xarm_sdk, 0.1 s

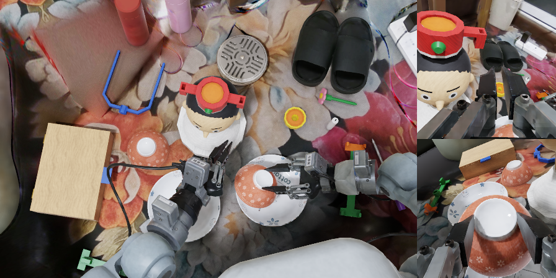R 263 -112 160, 25 88 -40, 89 -38 -27, 46. L 336 -30 305, 65 -68 -34, -63 -73 26, 8. Camera 118 64 1436, 21 -5 -98, -24 -97 0
right.set_servo_cartesian([262.9, -111.8, 160.1, -145.6, -61.1, 36.0])
right.set_gripper_position(382)
left.set_servo_cartesian([335.5, -29.9, 304.7, 142.4, -64.8, -5.8])
left.set_gripper_position(69)

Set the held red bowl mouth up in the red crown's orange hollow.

right.set_servo_cartesian([272.9, -95.9, 193.4, -120.4, -59.6, 7.5])
right.set_gripper_position(1)
left.set_servo_cartesian([284.2, 12.2, 286.2, 110.3, -63.3, 18.2])
left.set_gripper_position(155)
